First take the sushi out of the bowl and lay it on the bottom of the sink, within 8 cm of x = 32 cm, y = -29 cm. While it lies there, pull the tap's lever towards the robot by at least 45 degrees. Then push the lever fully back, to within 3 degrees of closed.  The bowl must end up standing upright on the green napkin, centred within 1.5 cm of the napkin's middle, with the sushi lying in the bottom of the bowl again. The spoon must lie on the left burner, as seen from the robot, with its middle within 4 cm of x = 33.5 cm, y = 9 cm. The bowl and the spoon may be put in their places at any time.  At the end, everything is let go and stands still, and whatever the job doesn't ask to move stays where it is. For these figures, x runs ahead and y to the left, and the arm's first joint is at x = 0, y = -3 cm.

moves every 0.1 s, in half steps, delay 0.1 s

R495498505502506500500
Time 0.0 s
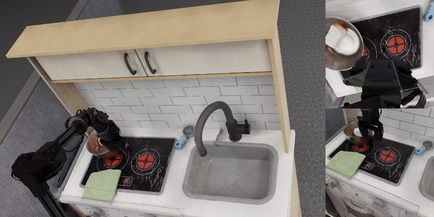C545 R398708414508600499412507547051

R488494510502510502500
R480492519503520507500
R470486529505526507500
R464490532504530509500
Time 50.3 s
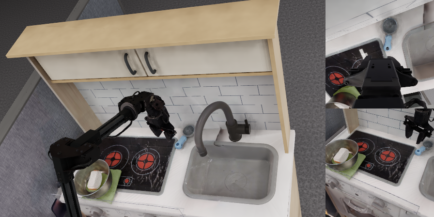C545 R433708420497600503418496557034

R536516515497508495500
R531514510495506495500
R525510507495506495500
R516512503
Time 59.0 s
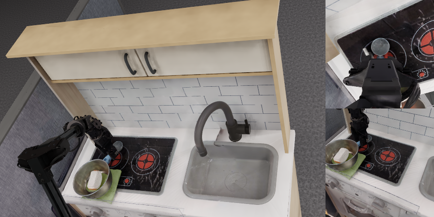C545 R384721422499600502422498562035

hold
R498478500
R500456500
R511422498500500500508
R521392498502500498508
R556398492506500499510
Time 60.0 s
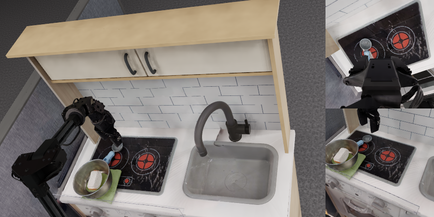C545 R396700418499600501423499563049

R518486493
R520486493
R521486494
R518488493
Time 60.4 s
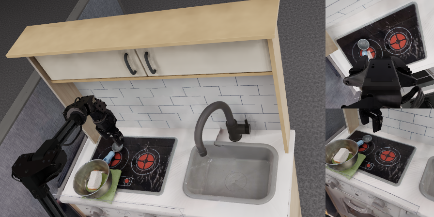C545 R397699417499600500422499563050

R511490496
R507492497
R507494497
R507494497
R507494495
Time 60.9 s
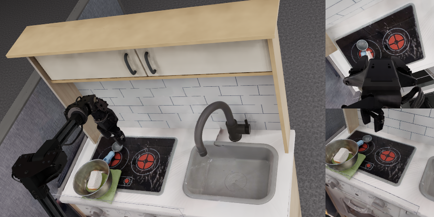C545 R399698417499600500422499563050

R504494499
R502494500
hold
hold
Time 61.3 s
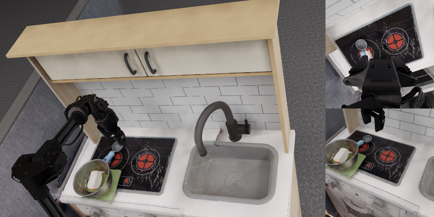C545 R399697416499600500422499563050

hold
hold
hold
hold
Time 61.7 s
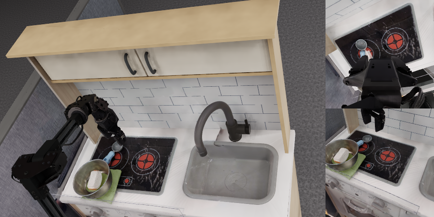C545 R399697416499600500422499563050

hold
hold
hold
hold
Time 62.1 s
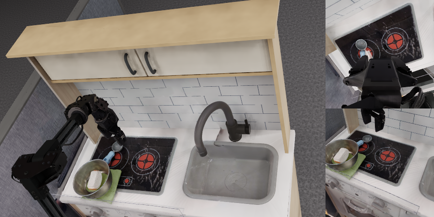C545 R399697416499600500422499563050

hold
hold
hold
hold
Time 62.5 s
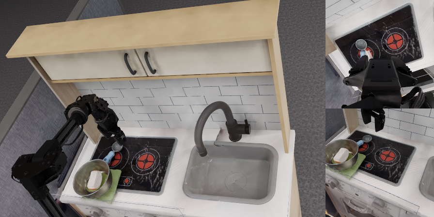C545 R399697416499600500422499563050

done
